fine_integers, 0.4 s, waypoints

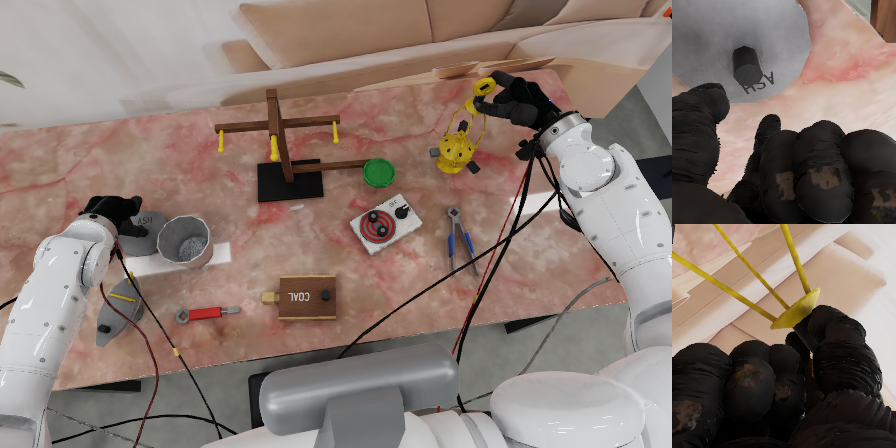R 577 -407 292, 40 90 -17, -91 40 -4, 15, tips 16 -130 196, 11 -161 194, 8 -122 130, 21 -121 123, 31 -118 111. L 536 373 66, 7 -25 -97, 96 26 1, 38, tips -13 117 191, -12 170 193, -1 122 125, 9 123 120, 18 125 100. Camera 78 -32 914, 40 -7 -91, -17 -99 0
57730,-40665,29174,-10140,15049,8038,1547,1633,-13041,19599,1074,-16088,19448,827,-12191,12963,2118,-12057,12329,3144,-11805,11129,53554,37255,6619,17749,23228,-2235,3793,-1262,11687,19061,-1156,17024,19319,-93,12182,12542,873,12300,11980,1772,12486,10046

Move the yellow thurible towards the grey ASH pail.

50462,-28342,32258,-10862,14653,8732,0,1636,-13085,19582,1074,-16091,19449,827,-12191,12963,2118,-12057,12328,3149,-11804,11136,43077,29848,12917,18802,21325,-3795,4009,-1255,11682,19063,-1151,17016,19316,-93,12182,12542,876,12299,11985,1775,12484,10049
